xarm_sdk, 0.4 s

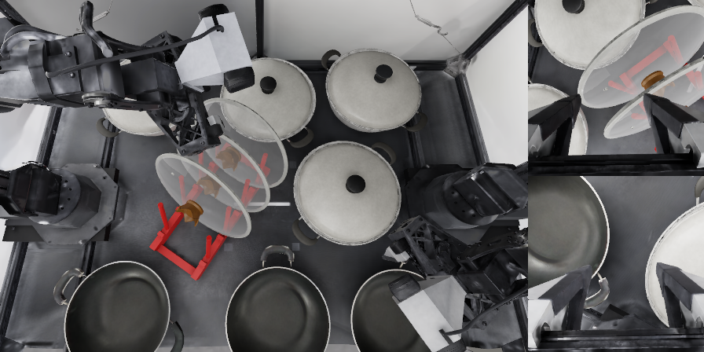R -152 -235 213, -12 18 -98, 83 56 0, 56. L 106 79 312, 38 -27 -89, -90 -35 -27, 56. Camera -124 -4 691, 28 0 -96, 0 -100 0
right.set_servo_cartesian([-152.0, -235.5, 213.4, 179.8, -12.4, 124.3])
right.set_gripper_position(834)
left.set_servo_cartesian([106.0, 79.2, 312.2, -162.9, -22.1, -75.2])
left.set_gripper_position(835)

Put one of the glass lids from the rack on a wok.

right.set_servo_cartesian([-167.3, -233.5, 220.6, 180.1, -13.8, 126.2])
right.set_gripper_position(849)
left.set_servo_cartesian([2.9, 138.8, 281.5, -141.3, -12.5, -100.6])
left.set_gripper_position(850)
